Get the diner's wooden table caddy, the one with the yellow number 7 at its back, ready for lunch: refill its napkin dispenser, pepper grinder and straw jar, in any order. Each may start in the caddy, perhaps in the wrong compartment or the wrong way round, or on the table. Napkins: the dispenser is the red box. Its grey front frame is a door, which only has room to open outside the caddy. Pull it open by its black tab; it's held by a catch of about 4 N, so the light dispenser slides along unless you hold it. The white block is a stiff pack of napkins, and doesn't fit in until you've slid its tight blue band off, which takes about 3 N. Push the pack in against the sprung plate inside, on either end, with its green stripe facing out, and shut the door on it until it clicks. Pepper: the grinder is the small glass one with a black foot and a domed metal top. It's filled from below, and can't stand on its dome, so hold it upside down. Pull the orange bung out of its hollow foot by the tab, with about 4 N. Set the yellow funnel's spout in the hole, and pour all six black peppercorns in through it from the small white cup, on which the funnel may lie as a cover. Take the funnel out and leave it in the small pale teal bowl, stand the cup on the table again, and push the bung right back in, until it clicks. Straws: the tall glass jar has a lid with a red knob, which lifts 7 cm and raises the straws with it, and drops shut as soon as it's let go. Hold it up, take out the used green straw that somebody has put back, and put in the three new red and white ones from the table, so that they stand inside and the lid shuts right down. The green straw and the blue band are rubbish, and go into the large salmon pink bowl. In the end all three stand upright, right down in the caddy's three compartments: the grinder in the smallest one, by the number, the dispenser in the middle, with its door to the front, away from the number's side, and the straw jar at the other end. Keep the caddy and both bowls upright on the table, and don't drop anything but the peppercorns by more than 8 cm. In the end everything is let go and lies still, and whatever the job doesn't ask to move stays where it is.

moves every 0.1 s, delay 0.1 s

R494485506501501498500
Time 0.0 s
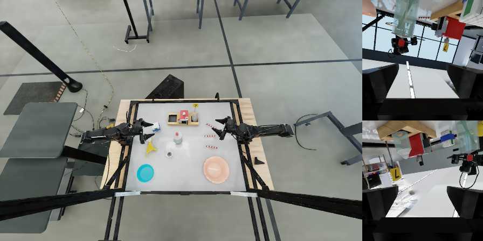C565 R552717343410515541456476413080 L446716333596519519477522595080

R488470511502502496500
R484461513503503496500
R484463513503503495500
R491479509501502497500
R497494503
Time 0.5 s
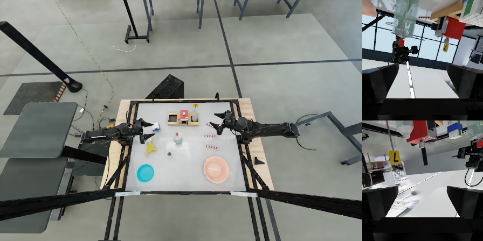C565 R547703348413518546451483415080 L446716333596519519477522595080

R500503499
hold
R498502500
R495504502501500499500
R491505504501501498500
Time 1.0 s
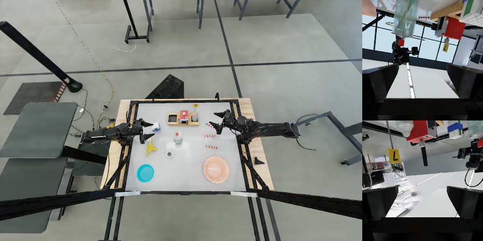C565 R546702348413519546451483415080 L446716333596519519477522595080

R487509506
R484512508501501498500
R482516509502502497500
R480520510502502496500
R481524512502502496500
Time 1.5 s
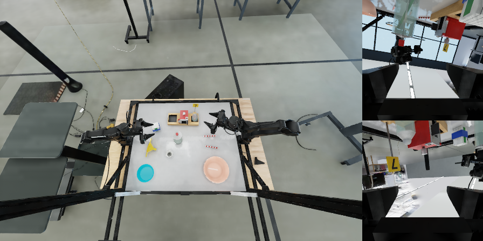C565 R538709352416523548448487415080 L446716333596519519477522595080

R482527513502502495500
R484530512502502495500
R486532512501502496500
R490533512501502496500
R493532512501502496500
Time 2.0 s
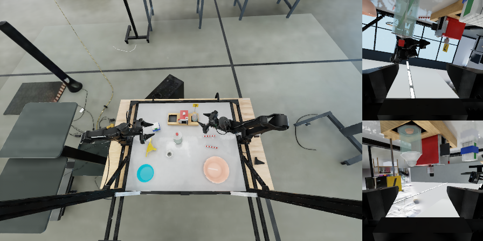C565 R530724358420528553444494417080 L446716333596519519477522595080

R496531510501502496500
R498529509501502496500
R500525508501502497500
R502521506501501497500
R502516504
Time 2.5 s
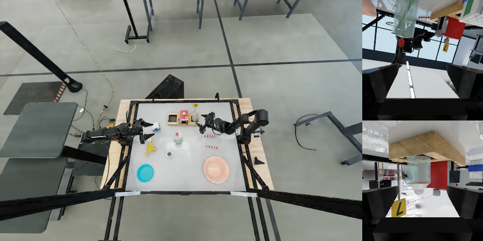C565 R528738363423532556441499419080 L446716333596519519477522595080

R501510502
R500504500
R500501500
hold
hold
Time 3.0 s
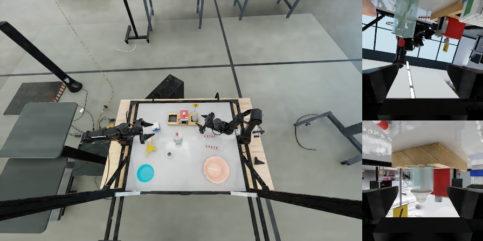C565 R528741364424532556441500419080 L446716333596519519477522595080

hold
hold
R498501502
R495499505
R492501507
R489503508
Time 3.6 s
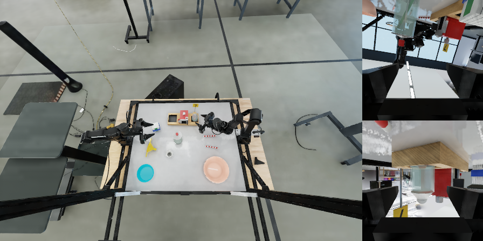C565 R527742365424532556441500419080 L446716333596519519477522595080

R488504508
R488504508
R489505509
R488504509
R491503507
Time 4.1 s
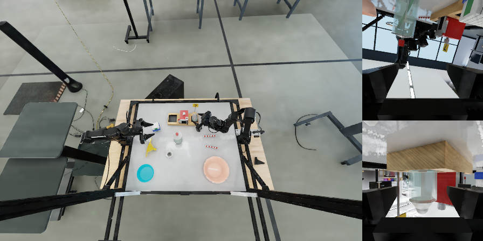C565 R522744369424533556441500419080 L446716333596519519477522595080

R494502504
R496501502
R498500501501501500460
R499500500500501500460
R500500500500500500460
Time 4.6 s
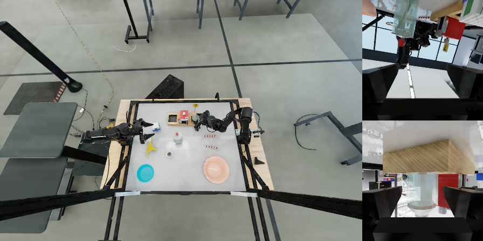C565 R519745371424532556441500420057 L446716333596519519477522595080

R500499501500500500460
R500500500500500500460
R500500500500500500460
R500496500
R500490501
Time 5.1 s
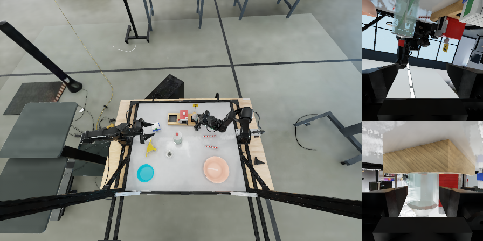C565 R520745371424533556441500420048 L446716333596519519477522595080

R500488500
R499487500
R499487500
R500487500
R500488500
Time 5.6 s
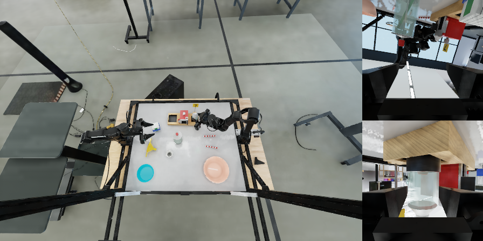C565 R520740371424533556441500420048 L446716333596519519477522595080

R499488500
R497477498494501506490
R494464495488502512490
R494458494485503515490
R493458493485503515490
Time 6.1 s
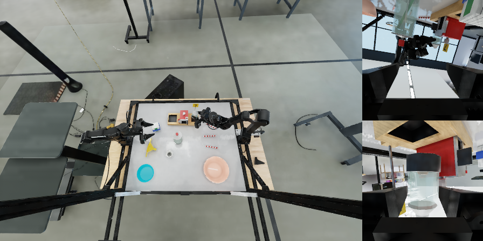C565 R518728370422531555439486422048 L446716333596519519477522595080

R493458493485503514490
R493458494485502514490
R494458494485502514490
R494458494485502515490
R496474496491501509490
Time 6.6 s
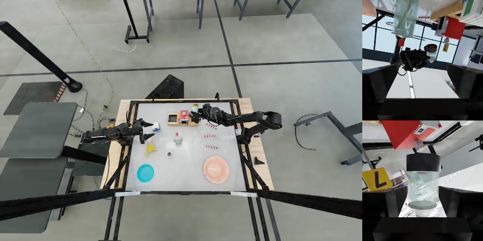C565 R515708367418526551443453433048 L446716333596519519477522595080

R499491498497501503490
hold
hold
hold
R499499500498500502490
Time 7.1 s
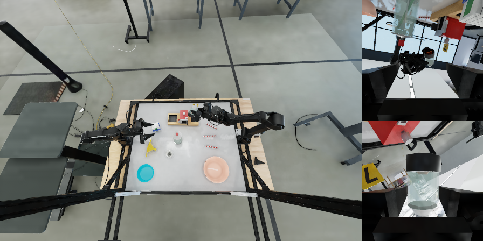C565 R514703366417525551445446436048 L446716333596519519477522595080

R497500499496500505490
R495500498493500507490
R494501497490501508490
R492501496488501510490
R491501495486501511490
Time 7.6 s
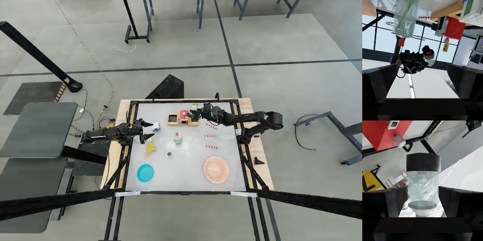C565 R513703365416522549450435443048 L446716333596519519477522595080

R491501495484501513490
R490501494482500514490
R489502494481500515490
R489502493480500515490
R490502492479500515490
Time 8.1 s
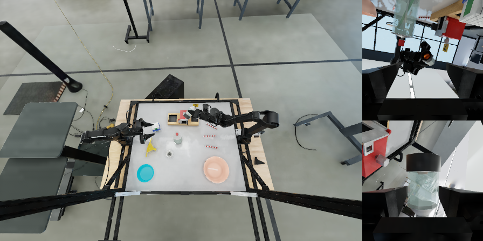C565 R508704363412516545467411467048 L446716333596519519477522595080

R490502492477499516490
R490502491476499516490
R490503491476498516490
R491502491476498516490
R492503491476498516490
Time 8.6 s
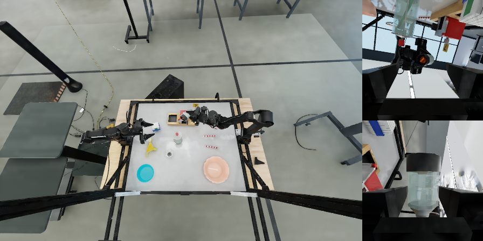C565 R503705359409509540493400506048 L446716333596519519477522595080

R492502491475497515490
R493503490476496514490
R493502491477496514490
R494502491477497513490
R495502492478496512490
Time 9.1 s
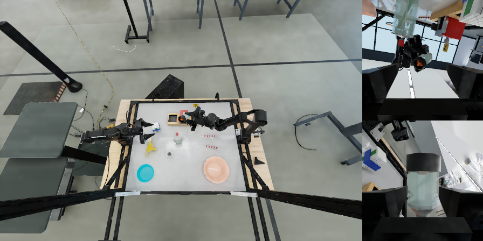C565 R500707355406501534516413546048 L446716333596519519477522595080

R496502492480496511490
R497502492481496510490
R497502493483496509490
R497503494485497507490
R498501494488497506490
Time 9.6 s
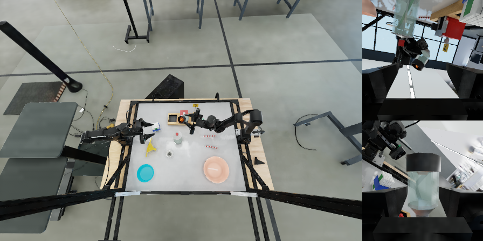C565 R498708351405495529526436573048 L446716333596519519477522595080

R499500495490497505490
R499500497493498504490
R499500498495499503490
hold
hold
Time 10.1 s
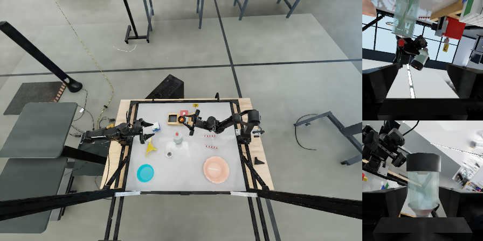C565 R497708350404493527527448581048 L446716333596519519477522595080

hold
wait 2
L510482502499498505500
L520465503499497510500
L525453504499496512500
L524457504498496513500
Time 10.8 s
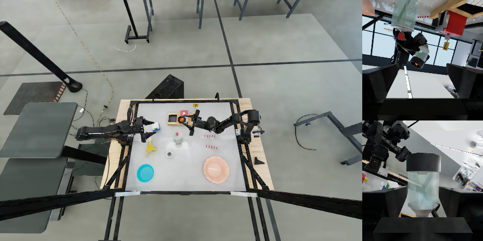C565 R497708349404493527527448581048 L451707333594528521473521594080

L523458504498496513500
L523457504498496513500
L523457504499496513500
L523457504498496513500
L523456504498496513460
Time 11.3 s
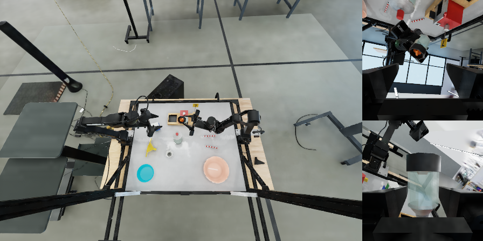C565 R497708349404493527527448581048 L463686335582551526462515591080

L523457504498497513460
L513474503500498507460
L504492501500499502473
L500501500500500501485
L500500500500500500495
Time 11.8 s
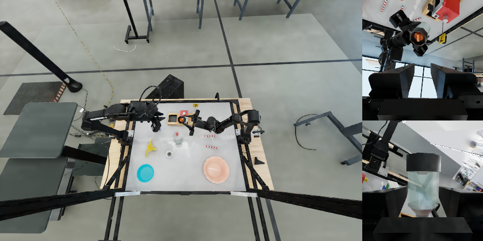C565 R497708349404493527527448581048 L471673336574562528457511590024

hold
hold
hold
hold
L503502501500499502500
L511506502500498506500
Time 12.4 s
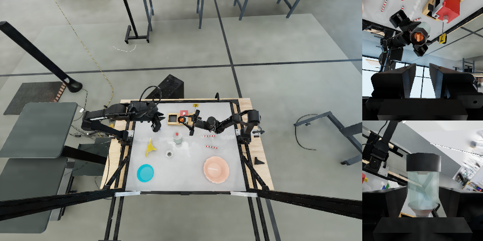C565 R497708349404493527527448581048 L471673337573562528457511590021

L521512503500497510500
L530520504501496514500
L534526505502495517500
L535532506502495519500
L533534506502495518500
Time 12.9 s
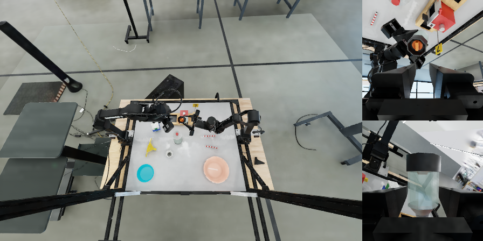C565 R497708349404493527527448581048 L483682339556576533450499587021

L528534504502496516500
L521529503502497513500
L513518501502498508500
L505508501501499503500
L501502500
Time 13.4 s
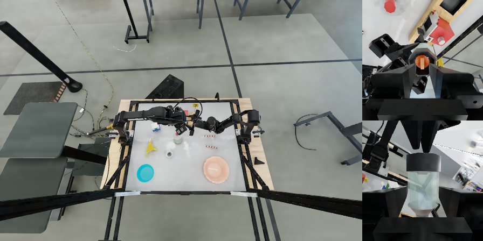C565 R497708349404493527527448581048 L494696340536585539447484584021

hold
hold
hold
L502502502
L504504503
L506508505
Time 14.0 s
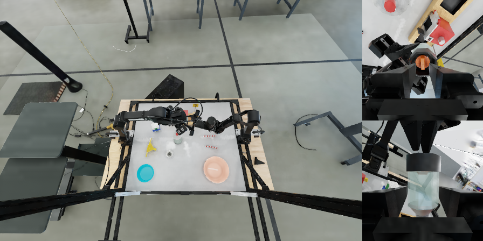C565 R497708349404493527527448581048 L495696341536585539447485583021

L506512506
L504509504
L502505502
L502503501
L501503501501500501479
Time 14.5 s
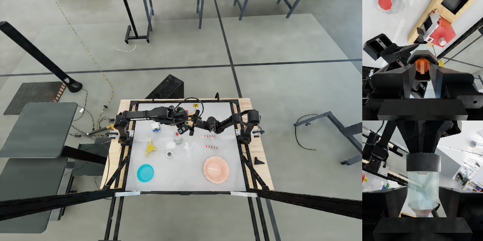C565 R497709350404493528527448581048 L496700343536585539447485583021

L500501501501500501479
L500501501500500500491
L501502500500500500495
L500501501500500500495
L500500500500500500495
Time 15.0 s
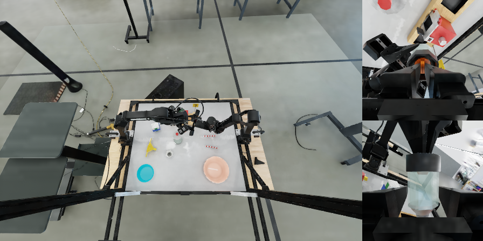C565 R498709350404493528527448581048 L497700343536585539447484583006

L500500499
L499499498
L499497498
L499497499
L498497499
L498496499
L497492497
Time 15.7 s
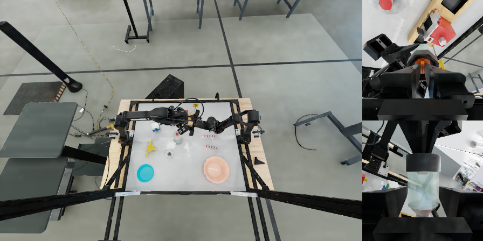C565 R497709349404493527527448581048 L496699342536585539447484583006

L496489495
L494488494
R500503501 L494488495
L495488495
L495488496
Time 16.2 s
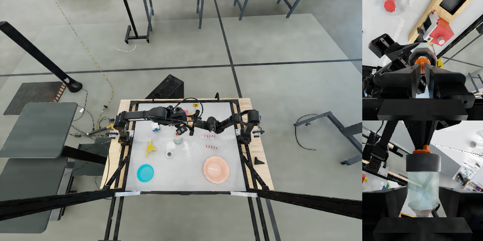C565 R497709349404493527527448581048 L494695340536585539447484583006

L496484493499501500495
L497482490498502501495
L499487494
L500496497
L500499500
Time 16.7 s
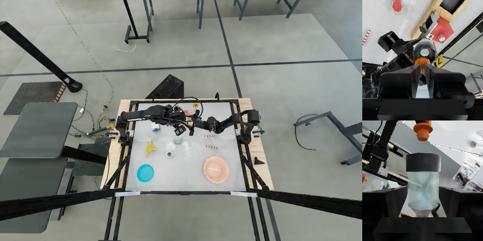C565 R497709349404493527527448581048 L493689337536586537449485585006

hold
hold
L506512484498503502495
L520548442492512509495
L524590389484523517495
L513568417488517513495
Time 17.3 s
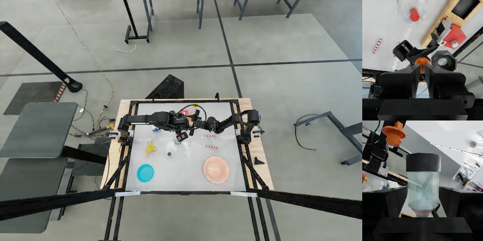C565 R497709349404493527527448581048 L497701322532591528459487590006

L495577405488518517495
L476596384487521522495
L475574412491516517495
L468560434494512515495
L473542455496508510495
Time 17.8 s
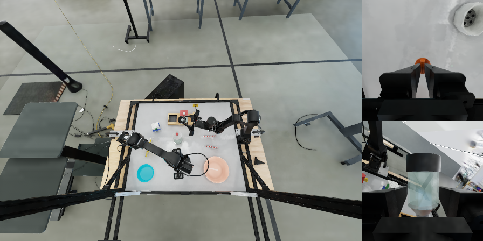C565 R497709349404493527527448581048 L491741275506600502490499600006

L480529469498506507495
L494508491
L504497503
hold
hold
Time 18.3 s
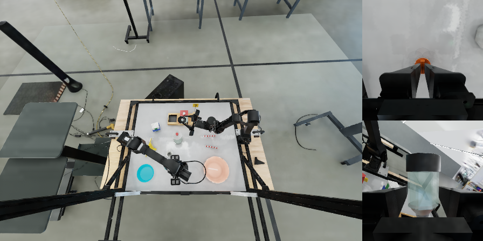C565 R497709349404493527527448581048 L484750266498600499496500600006

hold
hold
R500501500497502502490 L500504500
R500501502493505504490 L500508500
R499502502492505505490 L500509500
R499503502491506506490 L500507500
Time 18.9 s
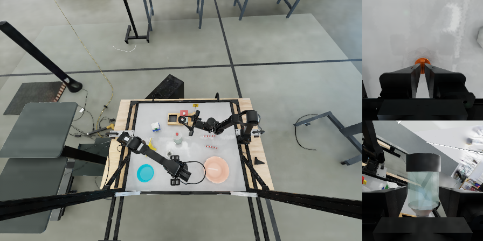C565 R497709350406491532532454583048 L484752266499600499496501600006

R499504502489507507490 L500505500
R499504502488507508490 L500504500500500500517
R498504503488507508490 L500502500500500500517
R499502502492505506490 L500498500500500500520
R499502500496503503490 L499496501500500500508
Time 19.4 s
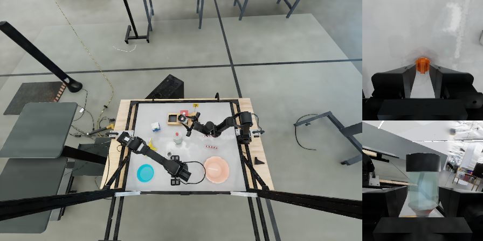C565 R497711351411487544546474585048 L485753266499600499496501600022

L499495500
R500501501498501501490 L500495500
R500500501498501501490 L500495500
R500501501498501501490 L500495500
R499501500498502502490 L500495500
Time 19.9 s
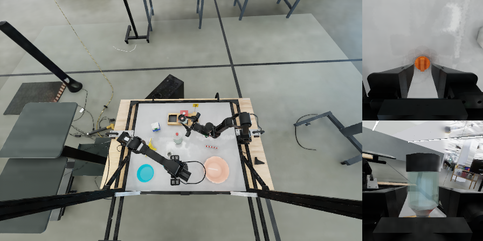C565 R497712351413486547549479585048 L484751266499600499496501600028

R499501501498502502490 L500495500
R500500501497501502490 L500496500
R500500501497501501490 L500495500
L500495500
R500500501498502502490 L500495500
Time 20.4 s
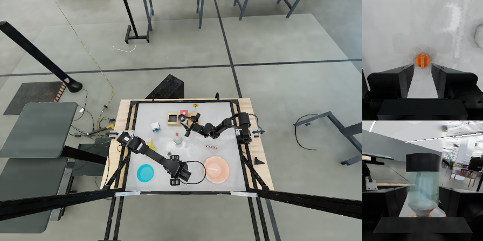C565 R497712351414486549551482584048 L484749266499600499496501600028

R500500501498502502490 L500496500
L500497500
hold
hold
hold
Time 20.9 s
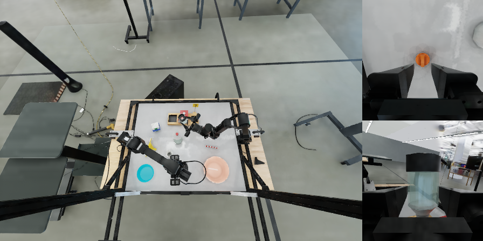C565 R497712351415486551553484583048 L484747266499600499496501600028

L499500501
L497500502500503501500
L495500503500506502500
L491501505501510503500
L487501507502513504500
L485501508501516505500
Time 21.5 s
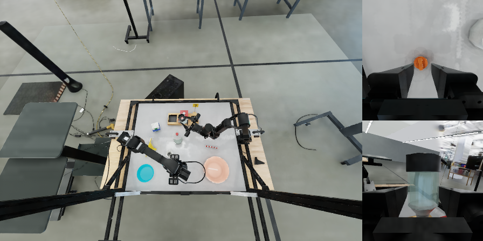C565 R497712351415486551553484583048 L482747267496600500506501600028

L482501509501518505500
L480501511501520506500
L478500512500522506500
L477500512499524507500
L475500513499525508500
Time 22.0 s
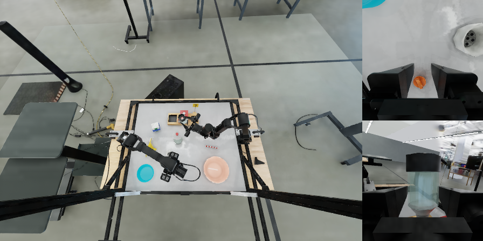C565 R497712351415486551553484583048 L472747272486599503539503592028

L474500514498526508500
L472500515497527508500
L472499515497527509500
L471500514496526509500
L471499514495526509500
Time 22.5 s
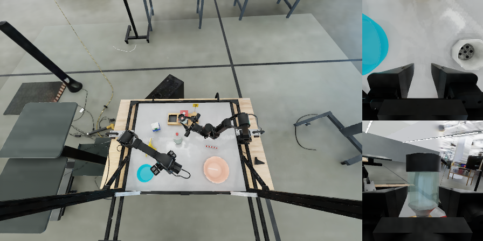C565 R497712351415486551553484583048 L459746279473596506574516565028

L471499515495526509500
L472499514494525509500
L472498514493524510500
L473498513493523509500
L475498512493521508500
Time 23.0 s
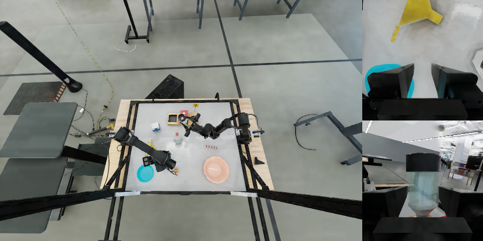C565 R497712351415486551553484583048 L445745286461592508590536526028

L477499511493519508500
L479499510494517507500
L481499509494515506500
L484499507495512505500
L487499505496509505500
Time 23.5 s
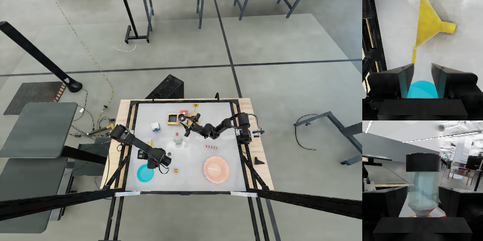C565 R497712351415486551553484583048 L434744291453588510588548495028

L491499504497507503500
L494499502497505502500
L498500501
hold
hold
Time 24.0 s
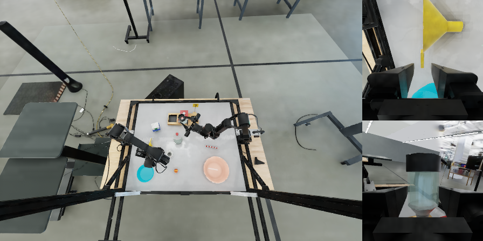C565 R497712351415486551553484583048 L431743292450586510585551485028

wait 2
L499503501501499500500
L498507501
L496510502
L494511502
L494510501
